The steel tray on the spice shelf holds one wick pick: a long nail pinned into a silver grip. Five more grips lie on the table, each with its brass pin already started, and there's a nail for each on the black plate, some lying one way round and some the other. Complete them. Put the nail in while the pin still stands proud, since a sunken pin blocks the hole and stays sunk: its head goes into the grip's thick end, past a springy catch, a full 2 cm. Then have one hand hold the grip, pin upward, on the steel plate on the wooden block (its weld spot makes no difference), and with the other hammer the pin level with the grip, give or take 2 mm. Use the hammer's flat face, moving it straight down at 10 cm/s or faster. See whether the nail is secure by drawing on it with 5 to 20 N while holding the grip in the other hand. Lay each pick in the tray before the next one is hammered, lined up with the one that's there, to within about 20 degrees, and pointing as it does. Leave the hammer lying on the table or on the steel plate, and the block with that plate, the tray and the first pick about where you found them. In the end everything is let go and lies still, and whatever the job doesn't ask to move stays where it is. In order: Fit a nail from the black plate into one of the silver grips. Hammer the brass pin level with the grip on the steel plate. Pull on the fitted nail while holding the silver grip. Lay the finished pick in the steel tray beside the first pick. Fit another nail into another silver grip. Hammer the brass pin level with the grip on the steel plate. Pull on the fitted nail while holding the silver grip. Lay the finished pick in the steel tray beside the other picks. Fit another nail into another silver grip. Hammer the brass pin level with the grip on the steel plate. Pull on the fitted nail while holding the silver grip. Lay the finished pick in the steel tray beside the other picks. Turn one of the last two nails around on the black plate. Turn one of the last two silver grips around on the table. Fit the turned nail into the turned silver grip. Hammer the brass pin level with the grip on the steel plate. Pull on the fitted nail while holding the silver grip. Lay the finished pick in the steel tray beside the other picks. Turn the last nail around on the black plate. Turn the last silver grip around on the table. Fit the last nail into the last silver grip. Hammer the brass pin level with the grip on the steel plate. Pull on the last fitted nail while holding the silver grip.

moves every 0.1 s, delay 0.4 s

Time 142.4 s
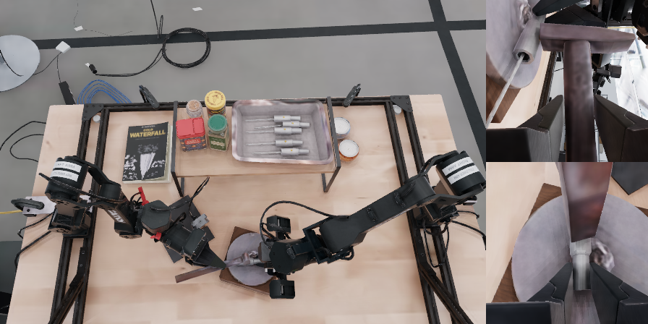C565 R511744296439579498496499600011 L491736288584510447510401496022

hold
hold
hold
hold
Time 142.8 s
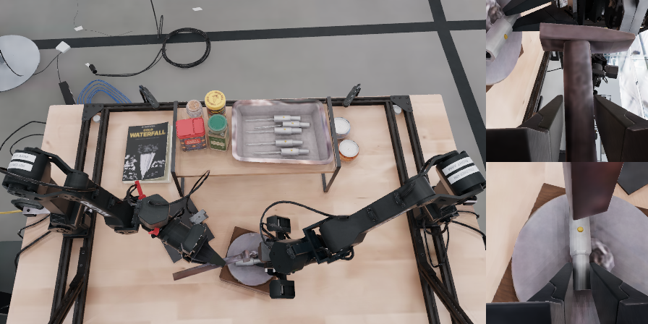C565 R511744296439579498496499600011 L491727288584513448513401495022

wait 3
L492504501508499499490
L485508503515497498490
L471516505530496498490
L460522507540495498490
L455526507546498499490
L455527507546500501490
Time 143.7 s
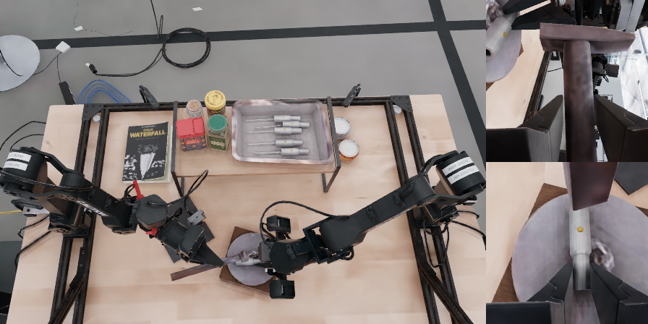C565 R511744296439579498496499600011 L489727288584516449512401490022

L459529503546503504490
L463532500545505507490
R500497500 L474534494542508510490
R500493500 L482535489540510512490
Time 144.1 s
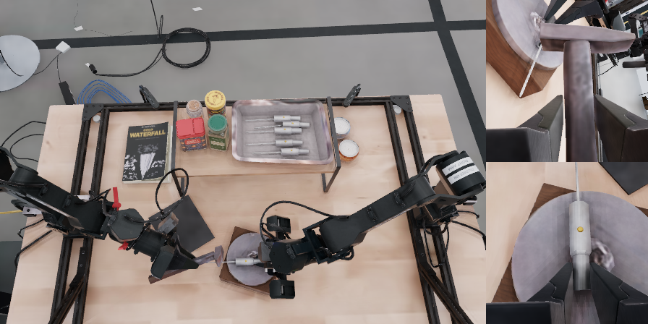C565 R511744296439579498496499600011 L473736291585539466512422439022

R500486499 L492533487531510511490
R499479500 L498531488524510510490
R499481499 L501523493513506506490
R499486499 L500517497506503503490
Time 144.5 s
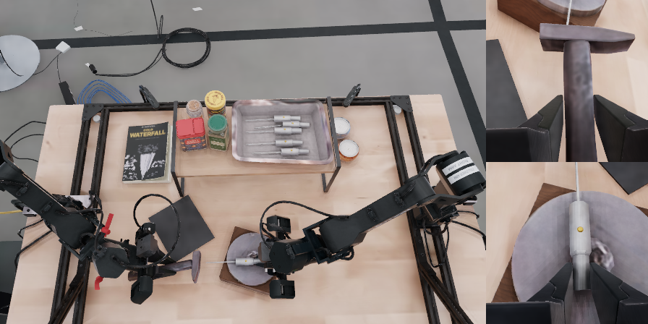C565 R511744297440580498496499600011 L460748291576564489510472404022

R499492499 L500511500
R499495500 L500507501
R499497500 L500504501500499500516
R499498500 L500503500500500500516
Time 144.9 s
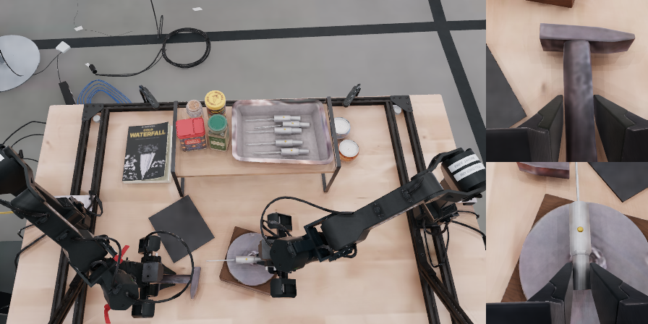C565 R511738297440580499496499600011 L458758287566575500499501400022

R499497499 L500502501500500500513
R499497499 L499502501
L499502502
L499502501
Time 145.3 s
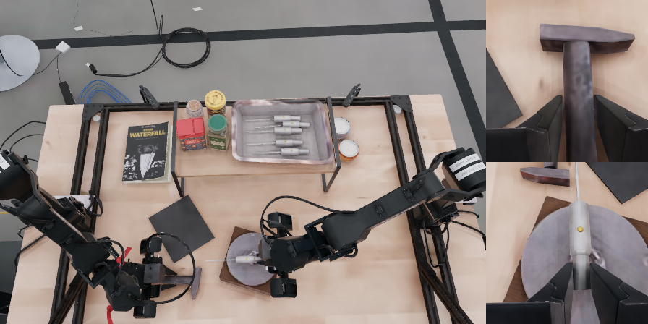C565 R511737297440580499496499600011 L459760287566575500499501400028

L499501501
hold
hold
hold
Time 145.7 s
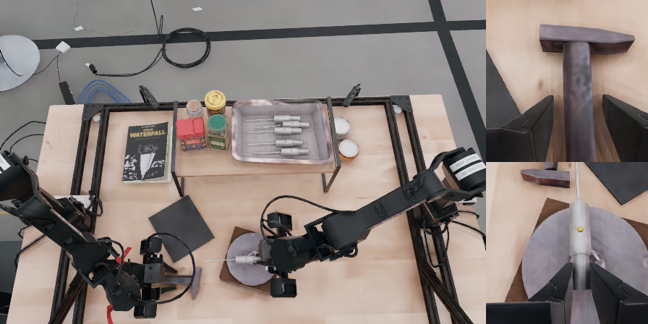C565 R511737296440580498496499600011 L459760287566575500500500400036

hold
L500495500
L501489500
L507480502
L514471504
L524467508500499500495
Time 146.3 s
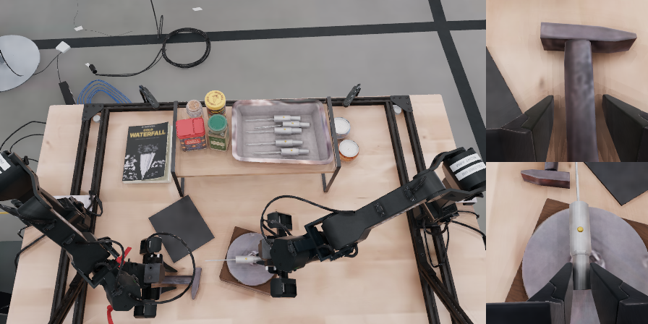C565 R511737296440580498496499600012 L459760287566575500500501400036

L531467510500499500495
L535468512500499500493
L536469512500499500495
L535475511500499500494
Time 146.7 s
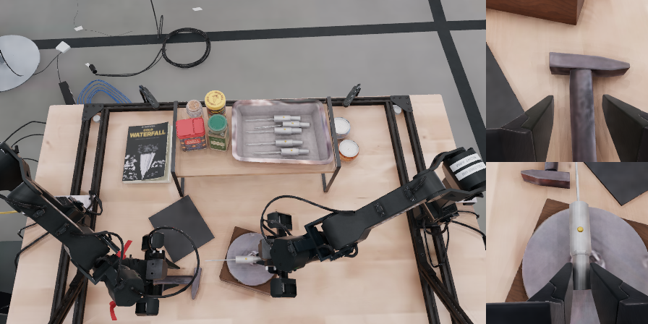C565 R511737296440580498496499600012 L463752289566575500500501400035

L534482510
L527495506
L521506503
L513511501
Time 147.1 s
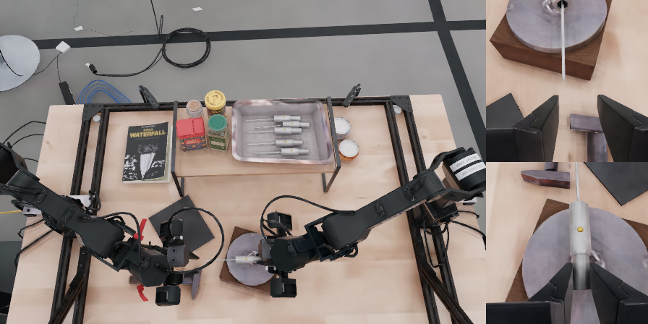C565 R511737296440580498496499600012 L476740293566575501502500400027

L509508499
L504504499
hold
hold
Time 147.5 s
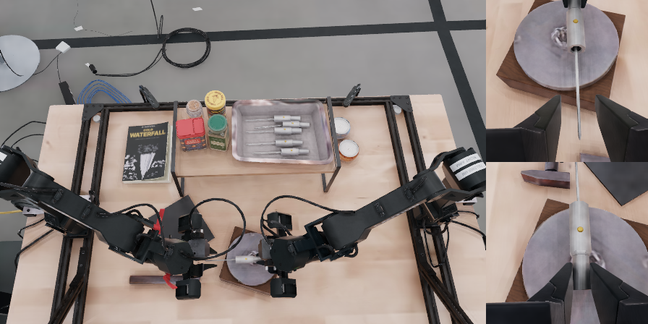C565 R511737296440580498496499600012 L486739296565576501502500400025

hold
hold
hold
hold
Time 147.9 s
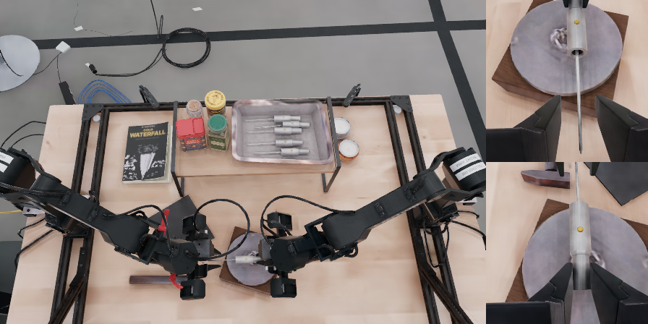C565 R511737296440580498496499600011 L488740296565576501502500400025

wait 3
L501500500500499500476
L501500501500499500476
L501500500500500500488
hold
L495500500
L492500500
L490501501
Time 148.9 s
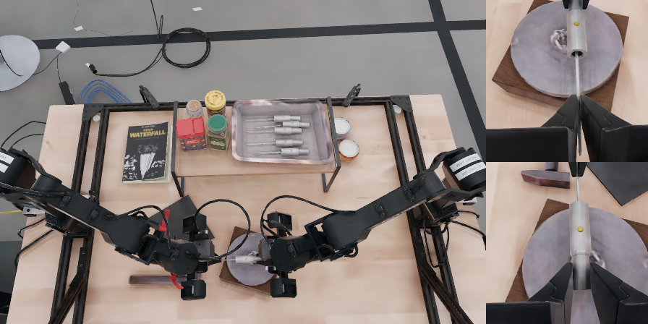C565 R511737296440580498496499600011 L488740296565576502502500400002

L490501501
R502501500 L492502500
R502502500 L496503501
R503503499 L497504500
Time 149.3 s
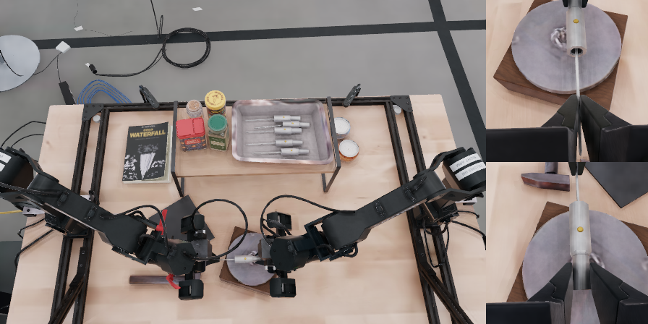C565 R510736297439579498497499600011 L486740296566575501502500400002

R503503499 L497503500
R503503499 L497503500
R503503499 L497504500
R502503500 L497504500
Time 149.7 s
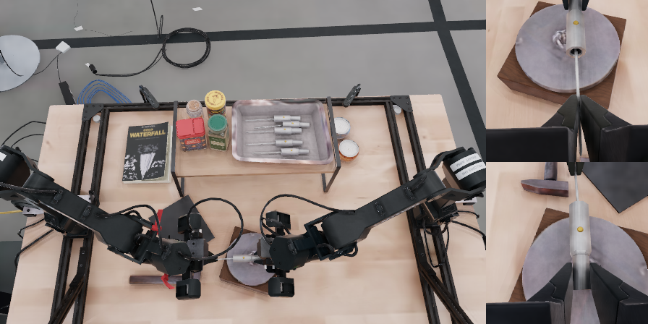C565 R509735297437578499497500600012 L486739296568574502503500400002

R502503500 L497504500
R503503499 L497504500
R503503499 L497504501
R503503499 L500504501
R503504499 L503504500
R503503499 L508503500
R502501500 L511502500
L508502501500500501514
L505500501500500500507
L500500501500500500511
L498499500500500500506
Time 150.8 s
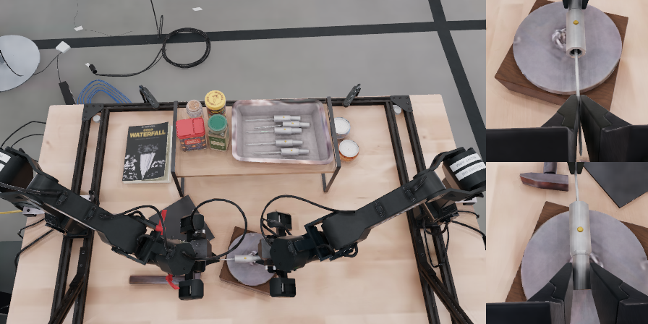C565 R511736297439580499497499600012 L487740296566575502503500400002

R507498501 L489493500500500500509
R514495502 L482487500
R521487514 L470482501500499498512
R525479525501500499490 L461479501500500496510
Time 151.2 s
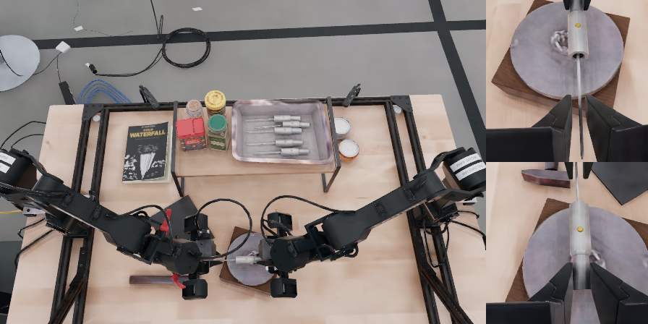C565 R511737296440580498496499600012 L488740296565576501502500400012

R524472537 L455478501500500493520
R521469542500500498490 L454479502501500492515
R518468546 L454480501500499492522
R518468545500500498490 L455480501500499492515
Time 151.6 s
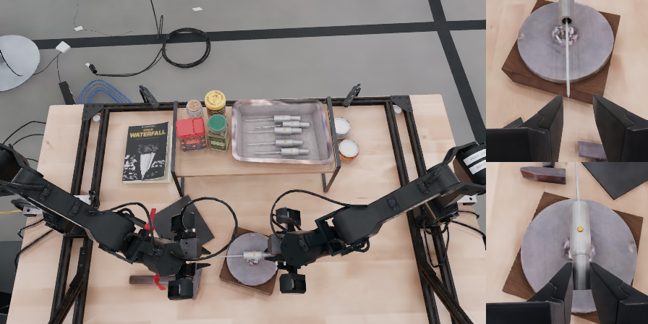C565 R517732300439580498496499600012 L480734295567574501502500400024

R519469547 L466485501500500494514
R520471548500499498490 L478490502500500496507
R520475552 L490495501
R520479553500500498490 L497498501
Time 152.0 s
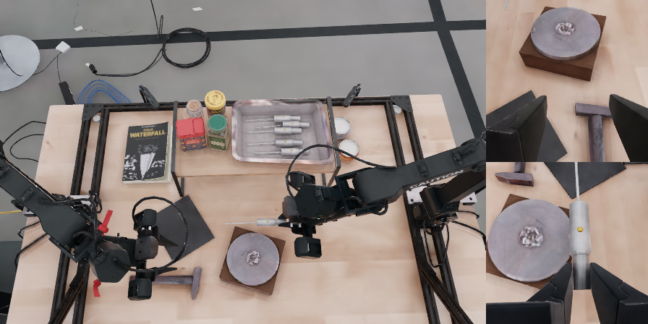C565 R524720317441581499497499600012 L462725295575566502502501400050

R519487555
R519493557
R518501557500500499490
R517505556500500498490
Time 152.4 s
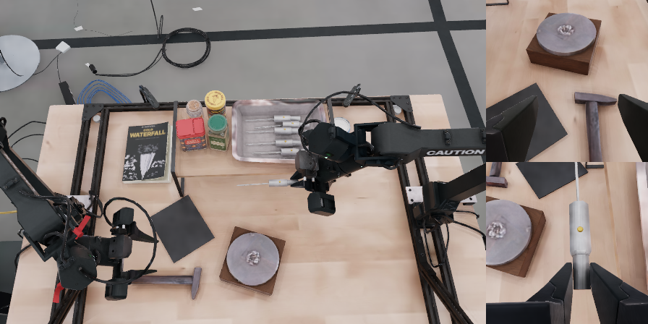C565 R530708338443582498497500600012 L454722295578562502502501400060

R513506542
R509505528
R504503512
R501501504
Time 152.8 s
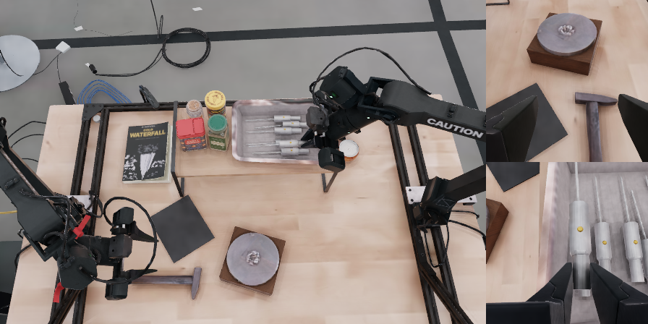C565 R537706361444583498498500600012 L454722295578562503502501400060

hold
hold
hold
hold
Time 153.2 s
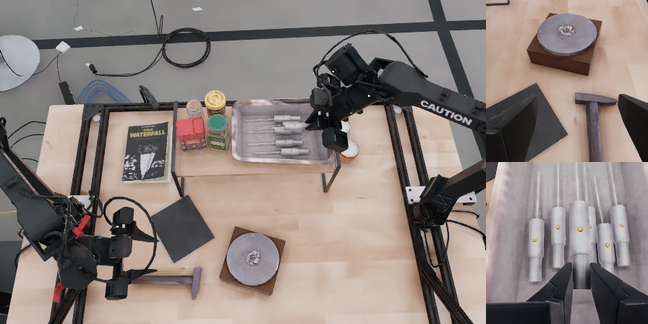C565 R540708371444583498498500600012 L454722295578562502502501400060

R500506499
R500512499
R500520500
R500523500
R500520500
R500515500
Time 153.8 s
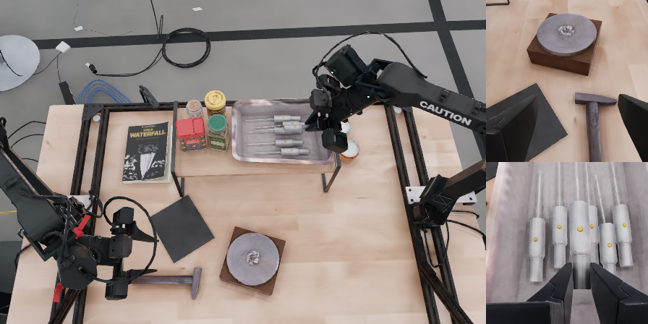C565 R540709371444583498497501600012 L454722295578562502502501400060

R500508500
R500504500
R500502500500499500514
R500502500500499500505
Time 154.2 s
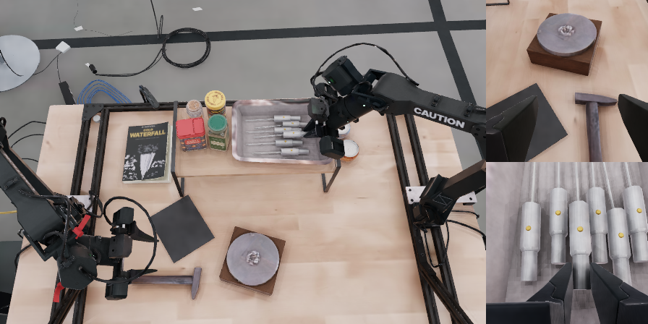C565 R540717371444583498497501600012 L454722295578562502502501400060

R501502500
hold
hold
hold
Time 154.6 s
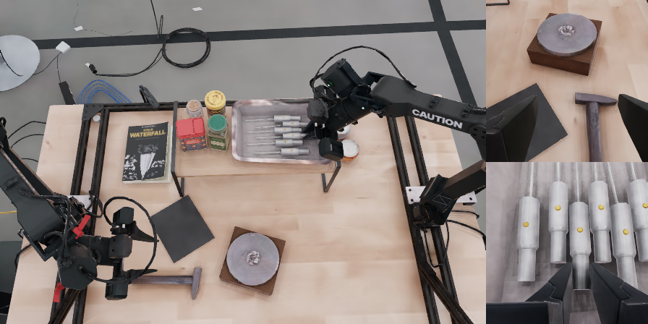C565 R540719371444583498497501600016 L454722295578562502502501400060

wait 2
R500494500
R500487500
R504475498
R508467496
R522467490500501500519
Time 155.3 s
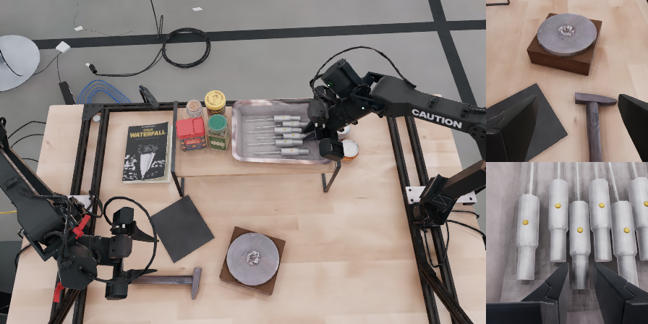C565 R540719371444583497497501600016 L454722295578562502502501400060

R534473485500501499519
R541477481499500500529
R544479480500499500519
R533485484500499500518
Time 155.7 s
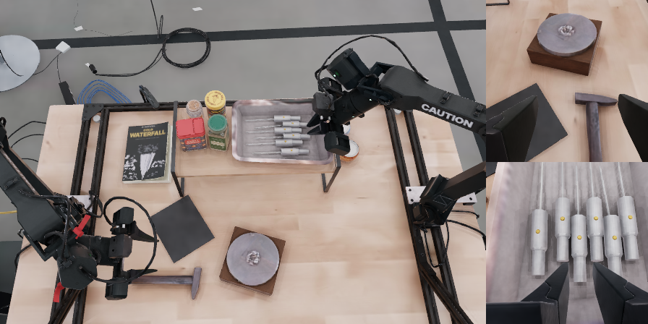C565 R542709370444583498497501600020 L454722295578562502502501400060

R522491489500500500509
R510496495499501500505
R503499498
hold
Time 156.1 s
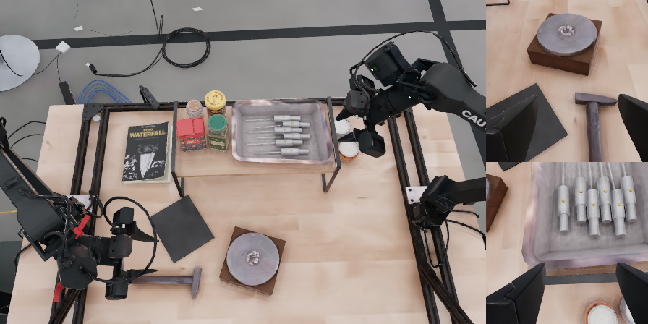C565 R558699363444583498497501600053 L454722295578562502502501400060

hold
hold
hold
hold
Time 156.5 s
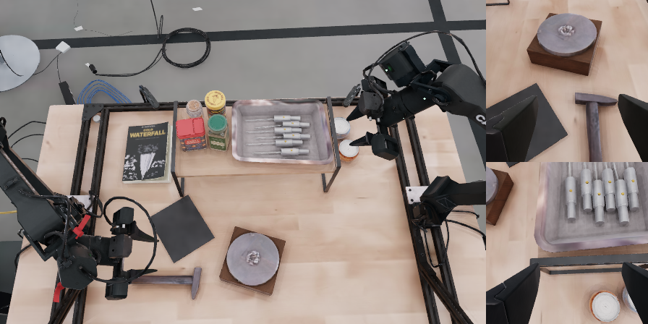C565 R562697362444583498497501600060 L454722295578562502502501400060

hold
hold
hold
hold
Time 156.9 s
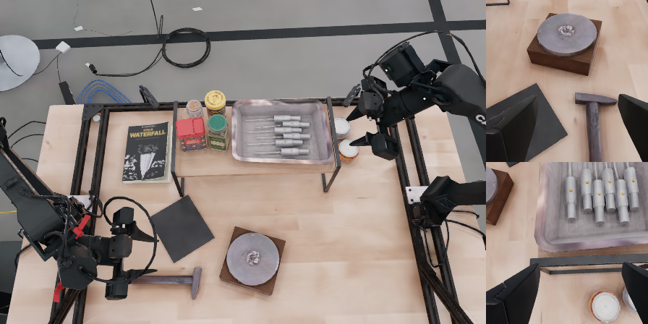C565 R562697362444583497497501600060 L454722295578562502502501400060

hold
hold
hold
hold
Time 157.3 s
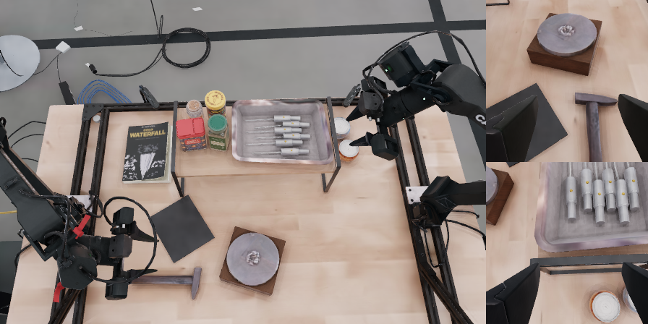C565 R562697362444583497497501600060 L454722295578562502502501400060

hold
hold
hold
hold
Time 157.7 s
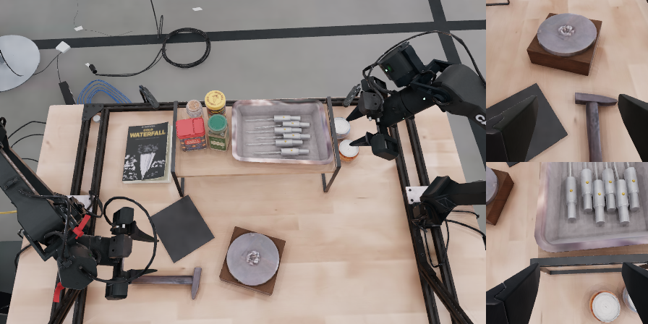C565 R562697362444583497497501600060 L454722295578562502502501400060

done
